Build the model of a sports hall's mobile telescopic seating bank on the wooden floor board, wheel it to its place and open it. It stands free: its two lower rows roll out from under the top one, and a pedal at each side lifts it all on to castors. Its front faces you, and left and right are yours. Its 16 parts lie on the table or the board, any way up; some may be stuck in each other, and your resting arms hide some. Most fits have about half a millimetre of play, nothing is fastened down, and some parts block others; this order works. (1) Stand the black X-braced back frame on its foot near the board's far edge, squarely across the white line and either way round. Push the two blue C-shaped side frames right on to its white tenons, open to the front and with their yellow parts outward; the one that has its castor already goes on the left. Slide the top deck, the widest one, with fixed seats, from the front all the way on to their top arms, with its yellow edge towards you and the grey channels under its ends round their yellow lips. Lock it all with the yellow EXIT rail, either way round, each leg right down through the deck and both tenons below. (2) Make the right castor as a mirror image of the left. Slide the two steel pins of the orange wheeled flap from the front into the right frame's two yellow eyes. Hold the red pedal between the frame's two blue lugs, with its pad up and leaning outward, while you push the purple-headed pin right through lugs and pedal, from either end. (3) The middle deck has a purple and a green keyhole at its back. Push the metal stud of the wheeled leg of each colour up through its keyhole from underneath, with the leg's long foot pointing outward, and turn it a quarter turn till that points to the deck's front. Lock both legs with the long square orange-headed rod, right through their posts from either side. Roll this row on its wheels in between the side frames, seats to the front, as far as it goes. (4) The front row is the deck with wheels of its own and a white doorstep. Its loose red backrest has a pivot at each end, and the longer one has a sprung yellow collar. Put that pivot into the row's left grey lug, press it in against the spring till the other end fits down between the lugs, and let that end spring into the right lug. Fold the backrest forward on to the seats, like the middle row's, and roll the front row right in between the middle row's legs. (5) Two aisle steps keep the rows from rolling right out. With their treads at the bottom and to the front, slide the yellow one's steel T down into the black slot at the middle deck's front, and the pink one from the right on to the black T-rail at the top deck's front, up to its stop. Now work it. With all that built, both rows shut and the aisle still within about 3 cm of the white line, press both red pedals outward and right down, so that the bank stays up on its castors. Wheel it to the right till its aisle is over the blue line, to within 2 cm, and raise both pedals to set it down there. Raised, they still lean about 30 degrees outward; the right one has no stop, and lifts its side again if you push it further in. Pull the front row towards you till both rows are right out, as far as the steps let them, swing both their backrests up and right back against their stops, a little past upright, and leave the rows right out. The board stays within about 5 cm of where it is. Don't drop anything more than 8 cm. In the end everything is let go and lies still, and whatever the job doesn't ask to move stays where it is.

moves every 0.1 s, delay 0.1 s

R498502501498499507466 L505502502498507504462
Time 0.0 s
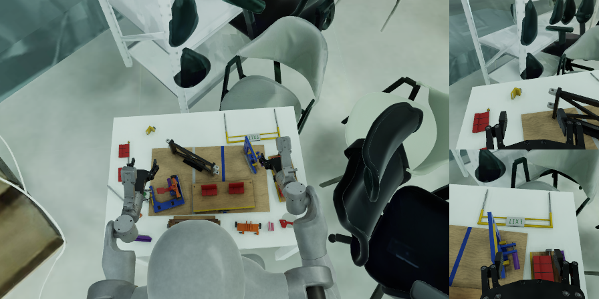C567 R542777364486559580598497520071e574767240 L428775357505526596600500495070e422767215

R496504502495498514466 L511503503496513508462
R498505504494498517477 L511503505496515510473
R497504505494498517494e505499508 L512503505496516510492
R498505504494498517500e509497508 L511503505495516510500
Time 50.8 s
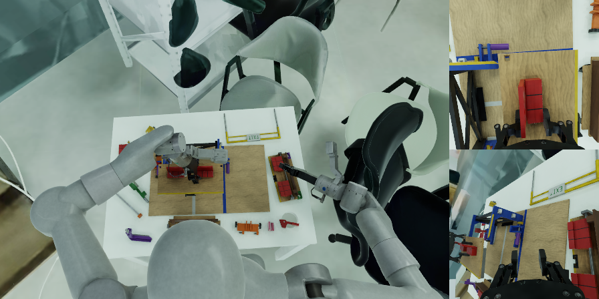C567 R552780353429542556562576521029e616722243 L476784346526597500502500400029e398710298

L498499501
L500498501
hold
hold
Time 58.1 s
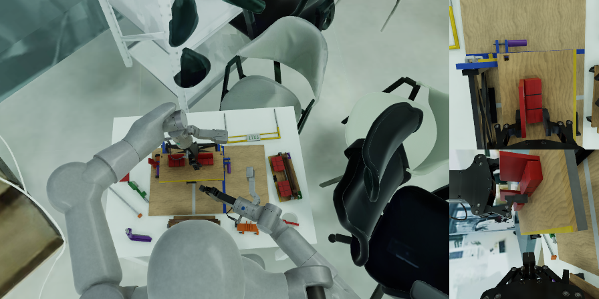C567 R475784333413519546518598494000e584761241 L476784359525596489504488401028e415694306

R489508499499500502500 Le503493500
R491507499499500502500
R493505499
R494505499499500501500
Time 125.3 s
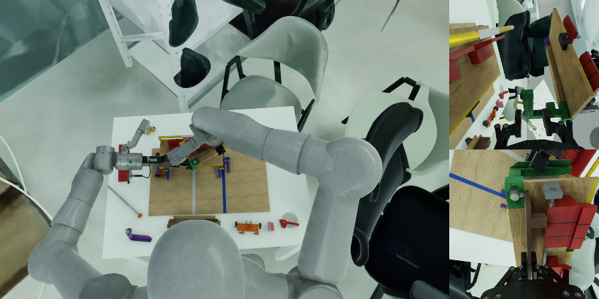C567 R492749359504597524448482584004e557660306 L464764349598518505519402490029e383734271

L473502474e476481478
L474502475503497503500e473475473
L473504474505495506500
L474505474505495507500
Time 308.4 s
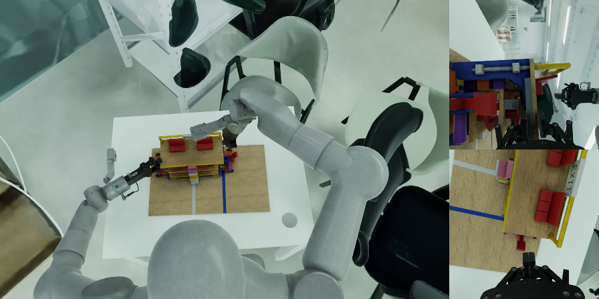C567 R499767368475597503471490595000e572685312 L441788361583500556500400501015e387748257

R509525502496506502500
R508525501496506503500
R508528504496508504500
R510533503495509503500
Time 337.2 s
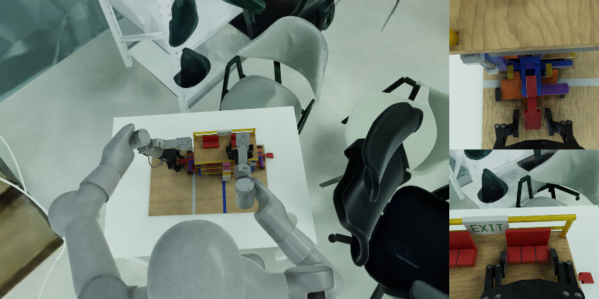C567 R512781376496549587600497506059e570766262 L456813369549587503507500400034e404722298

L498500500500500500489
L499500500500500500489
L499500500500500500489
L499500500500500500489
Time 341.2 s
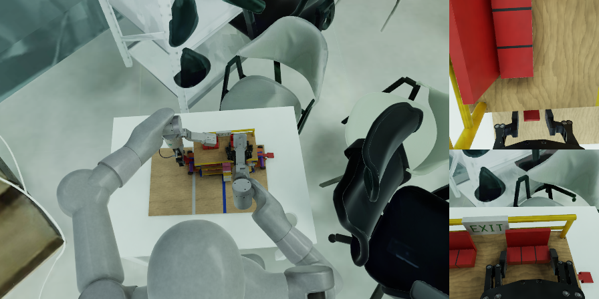C567 R512782376498548587600493506059e570766263 L459798369506600500508499400038e415706306

R498500500 L499488501
R498500500 L499495501
R498500500
R498500500
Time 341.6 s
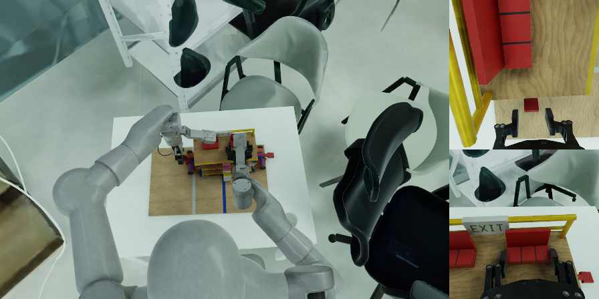C567 R512782376498548587600493506059e570766263 L458795369507600500508500400038e414704306

hold
hold
hold
hold
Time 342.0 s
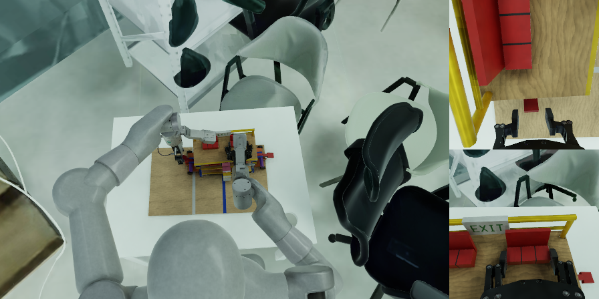C567 R512782376498548587600493506059e570766263 L458795369506600500508500400038e414704306

hold
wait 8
R500500500500500500514 L502494496499492498462
R500500500500500500512 L504489492498485495462
R501492487499500500511 L504486492498483493474
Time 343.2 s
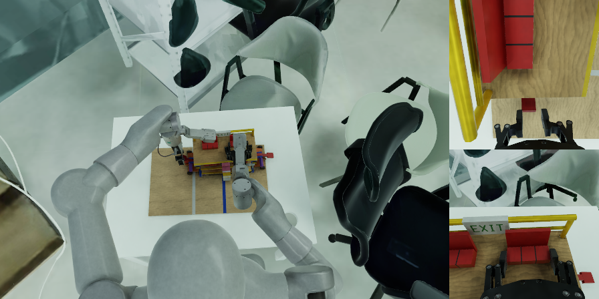C567 R511782375497549587600494506063e570766263 L459793368508600500516498401016e412704305

R503484475499499499500 L504487491498482492494
R509487481498491497470 L504488490497482492500
R517494494496485495470 L504489489497483493500
R526495503496484493479 L505490490497483493500
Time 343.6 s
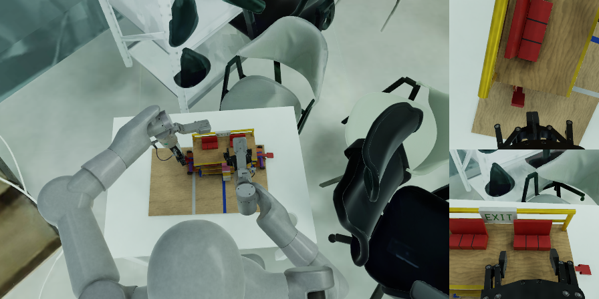C567 R512778368487553584598493520044e577763261 L461787364520598500543491410000e403706301

R525493505496484492495 L505492489497483493500
R526493506496484492500 L504494489497483493500
R525492507496483493500 L505496489497483492500e482501489
R526493507496484492500 L504498490497482493500
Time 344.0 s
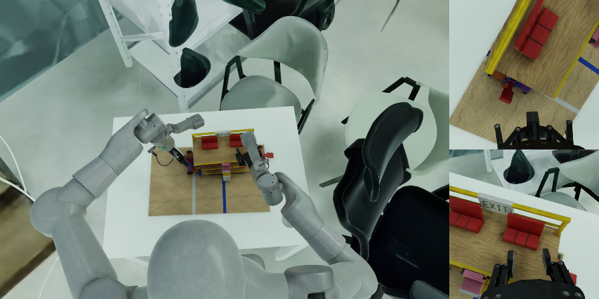C567 R517777369472559576590489543040e592753264 L463784360529596502561483422000e397711297

R527493508497484492500 L500499491498481494500
R526493507497484492500 L500501489498482494500
R528493508496484492500 L502503488497483493500e483509485
R526492508496484492500 L504504488497483493500e485501487
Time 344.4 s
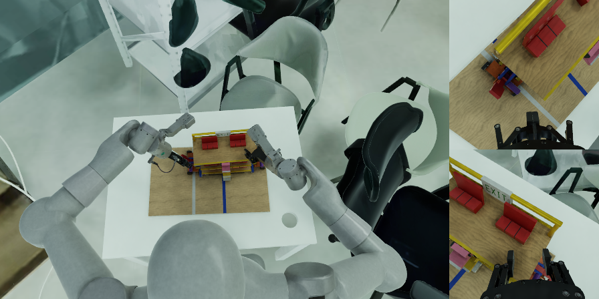C567 R524776370459567562574486565040e604737269 L465783357538592508577474441000e391712291

R526491510497484492500 L501505490497482494500
R524492509497484493500 L502505490497482494500
R525493510497484494500 L502506489497483494500
R524497509496484494500 L502505488497483494500
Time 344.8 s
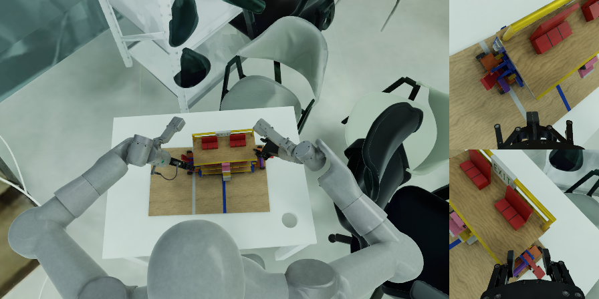C567 R531775371451575545553485584040e608725275 L466784353544589516586464464000e385713286

R523500509496484493500 L502505488497483493500
R520506509496484494500 L503505488497483493500
R519511509496484495500 L503505488496482493500
R518521508496485495500 L503505489496483494500
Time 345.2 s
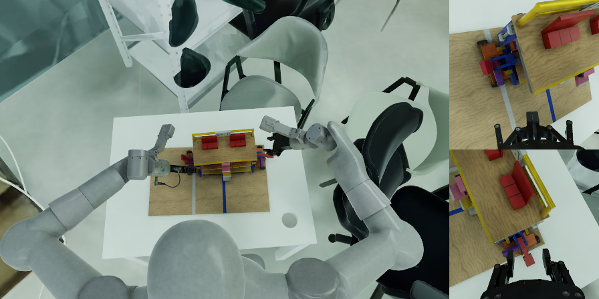C567 R540778373448582523525489596040e606721283 L468785349548584525588453491000e380716279

R516528507497485495500 L502505489497484494500
R511523505497490496500 L502503492498490496500
R509523505497492497500 L502503492498491497500e497514489
R510529504498490497500 L502502494498489496500e498517487
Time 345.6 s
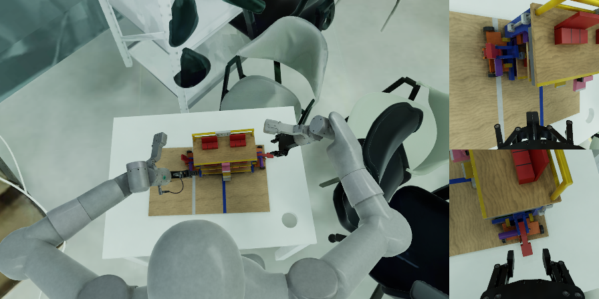C567 R545788374450586511507492599040e600722290 L469786346548582532585447508000e378719274

R512535503497489496500e480500522 L503505490497488495500
R507535503497491496500e478500522 L502505491497487495500
R503530505498493497500 L503504491497488495500
R500527503498494498500 L502503492498490496500e499515487
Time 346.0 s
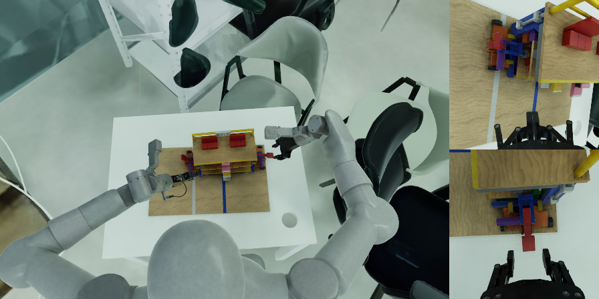C567 R548800375453588501494495600040e593723296 L470787344548579538578442522000e377723270

R500516502499497499500 L501503494499494498500e501516489
R500505501 L503504492498490496500
L504504490497485494500
R502501501e502491502 L505505487496483493500
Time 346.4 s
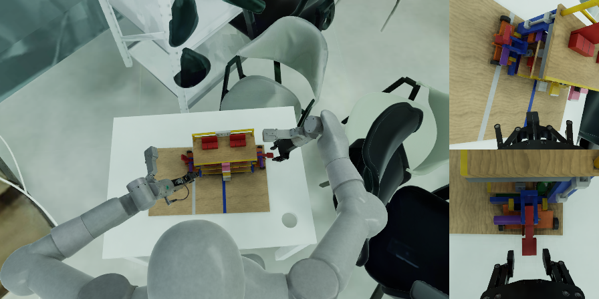C567 R548806375453588498490497599040e588724300 L471787341546577545569437537000e377729265

R502501501e502490503 L504505487496483493500e504523483
R506499503 L505504488497484493500e506526482
R504498502 L506505488496486493500
R503499501 L504504490497489495500
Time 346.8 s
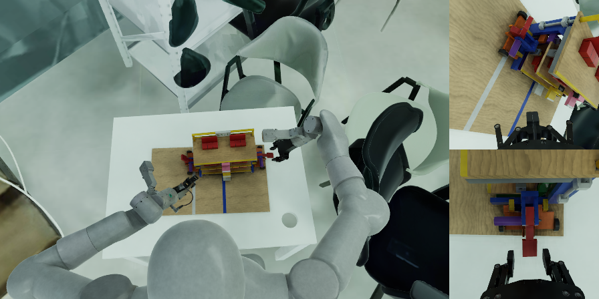C567 R547806375453588498489497599040e588722301 L472788338542574552554434552000e378735260

R503500501 L504503491498490495500
R503500501 L505503491498489495500e510522485
R503500501e501493502 L505503491497489495500e513526483
R503500501e501493502 L505504492497493496500
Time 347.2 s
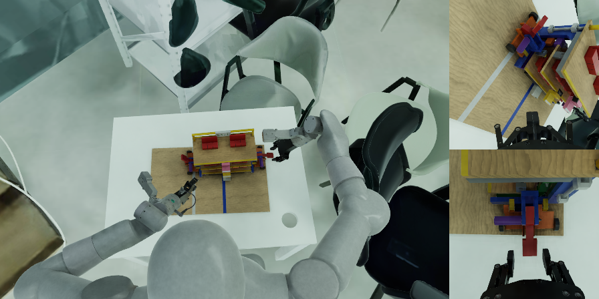C567 R547806375453588498490497599040e589722301 L473789335537573557539432562000e381741256

R505499502 L502502496
R503499502
R502500502
R502500501 L501502499
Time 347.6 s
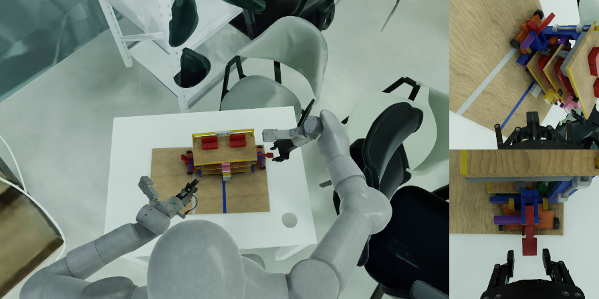C567 R548806375454589498490497599040e589721301 L473789335537573558537431563000e382744255

L501502499
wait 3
R498505501500501499500
R495509501
R493511499
R495507499
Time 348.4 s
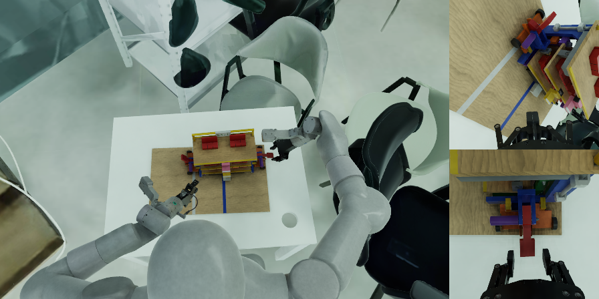C567 R547808376454589499491496600040e588721302 L473790335537573557537432563000e382744255

R496506499
R495507500500501500500
R495508499
R495508499e496498504
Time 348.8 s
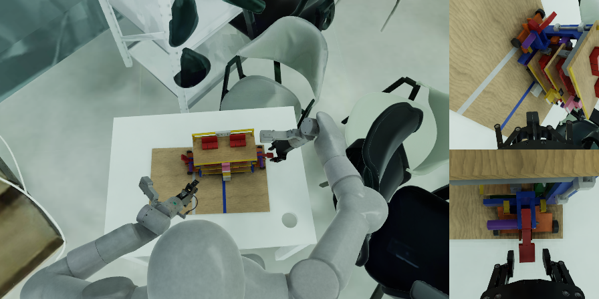C567 R546810376454589500492496600040e587722302 L473790334537573557537432563000e382744255

R495508499e496497505
R497503501500500499494
R498500501500500500494
R498499500500500500489
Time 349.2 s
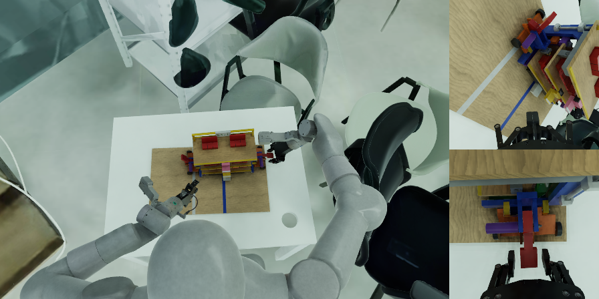C567 R545812376455589500492496600035e586721303 L473790334537573557537432563000e382744255

R498500500500500500489
R498500500500500500489
R499500500500500500489
R500500500500500500489
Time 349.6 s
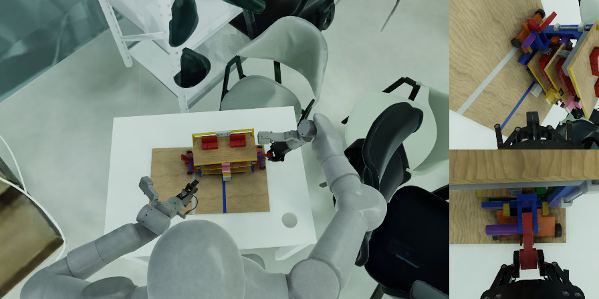C567 R544812376454589500492496600023e586721303 L473790334537573557537432563000e382744255

R500500500500500500489
R500500500500500500494
R499500500500500500494
R499500500500500500494
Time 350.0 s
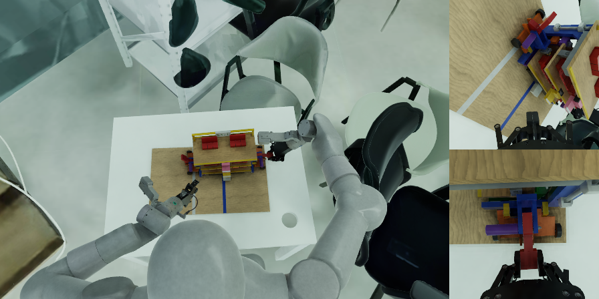C567 R544812376454589500492496600022e586721303 L473790334537573557537432563000e382744255

R499500500500500500504
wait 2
R501493500
R502486500
R500481501
R497479503
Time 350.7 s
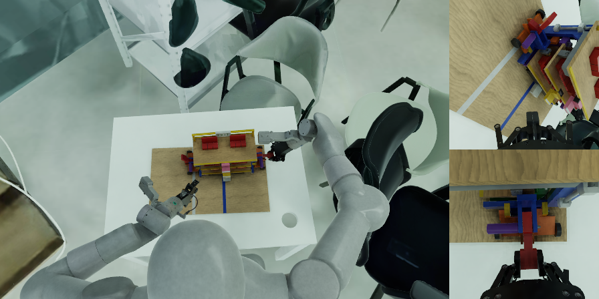C567 R545810375455589499492497600022e588720302 L473790334537573557537432563000e382744255

R492481502501500499500
R490483502501500496500
R490488502501500489500
R490491503502500484500e495481509
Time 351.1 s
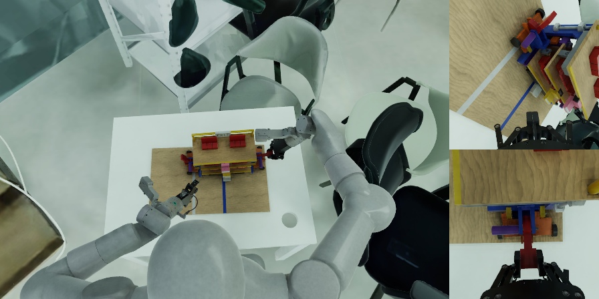C567 R543804375463593500493498600022e589715303 L473790334537573557537432563000e382744255

R489492503502499483500e490480512
R489492503502499483500
R487491502502499483500
R485490502502499483500
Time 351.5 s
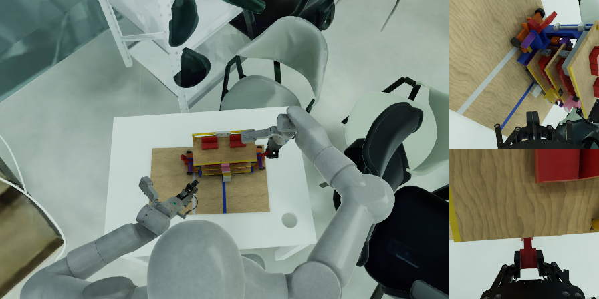C567 R542803375486599502494497600022e586710306 L473790334537573557537432563000e382744255

R486491502501498490500
R489494502
R496497501
R497498501
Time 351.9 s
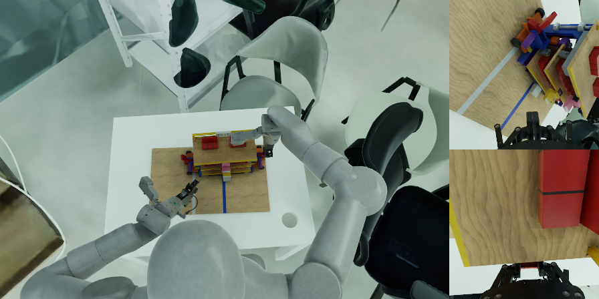C567 R539801375498600503492497600022e581708309 L473790334537573557537432563000e382744255

R497498501
R497498501
R496498500
R497498500
R497498501
R499499500500500500517
R500500500500500500517
R501494499500500500512
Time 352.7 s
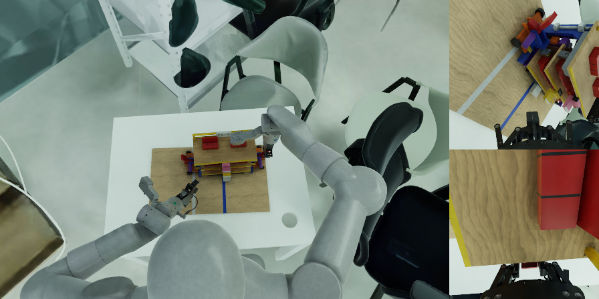C567 R539801375498600503492497600035e581707309 L473790334537573557537432563000e382744255

R501486499
R502481500
R502481500e502482500
R502488500e501486501
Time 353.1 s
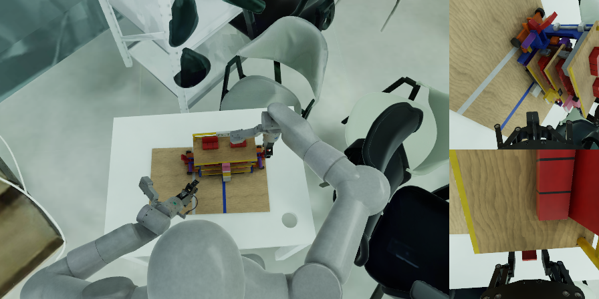C567 R538796374498600503492497600037e582705309 L473790334537573557537432563000e382744255

R504494502
R502500500
R502501500
R502501500
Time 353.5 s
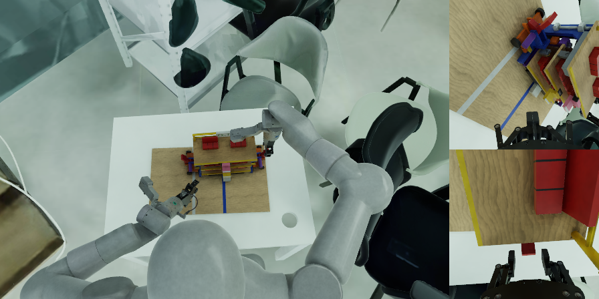C567 R539793375498600503492496600037e582702309 L473790334537573557537432563000e382744255

R502501500
R502501500
R502501500
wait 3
R497489486493506500516
R494478474487511500516
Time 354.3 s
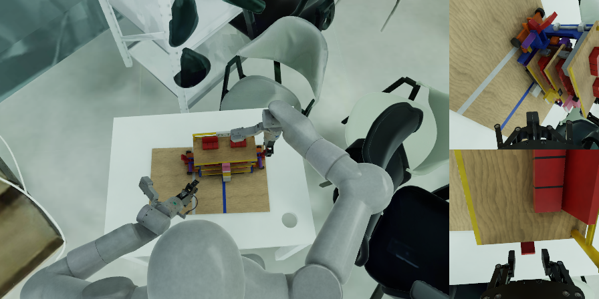C567 R539793372499600498496502600042e582701309 L473790334537573557537432563000e382744255

R488471474488513501511
R487472475490514502500
R485478478495516503500e506480496
R485483482500518503500e511482492
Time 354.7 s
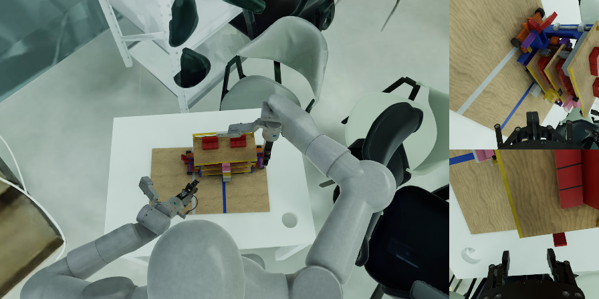C567 R535784362495599485514516598053e583697309 L473790334537573557537432563000e382744255

R488488487504517501500
R486493490506517503500
R484497489506517504500
R485499487506517503500
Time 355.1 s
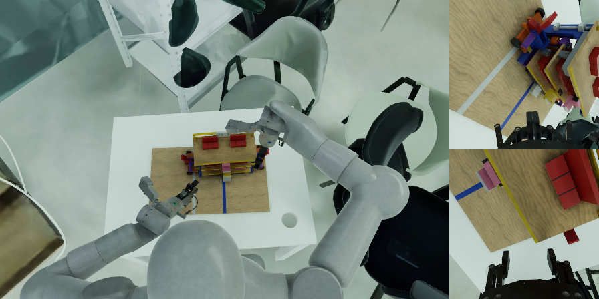C567 R528779357488599495542510590053e589695305 L473790334537573557537432563000e382744255

R484500487506517503500
R487496491509519502500e510484490
R486494490509522502500e512492489
R485495487509523502500
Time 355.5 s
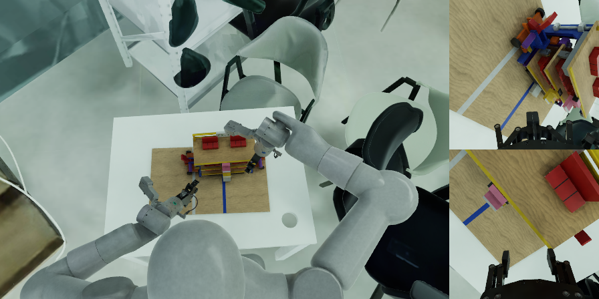C567 R523779354483598504556507583053e592694302 L473790334537573557537432563000e382744255

R485496485509524502500
R484497483509525502500e505489494
R486498482508524502500e502489497
R487496486508520501500
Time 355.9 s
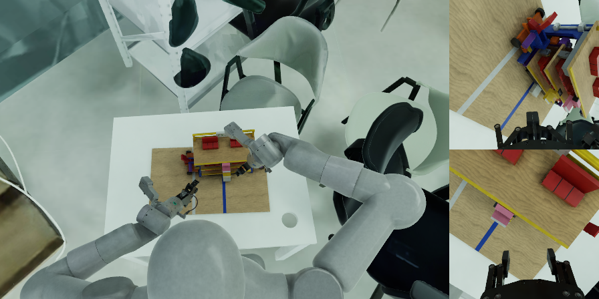C567 R515778349483596523581500559053e595692300 L473790334537573557537432563000e382744255

R485496489507517502500
R483497488507516503500
R483499487507516503500
R482500486506516502500e488515512
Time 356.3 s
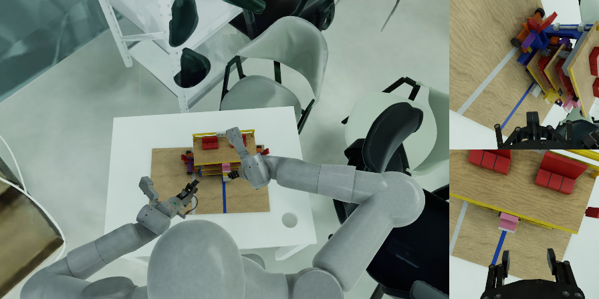C567 R511777347487592536592498538053e593692301 L473790334537573557537432563000e382744255

R482505486506516502500e484519515
R481511484506515503500
R485523485504511502500
R488534486502508502500
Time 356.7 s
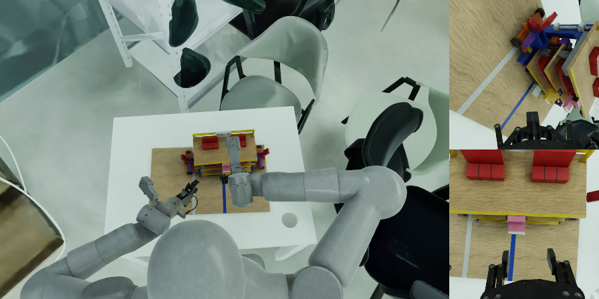C567 R505780342494587549599500513053e586699307 L473790334537573557537432563000e382744255

R493535488501506501500
R496536491
R499537495
R501537496
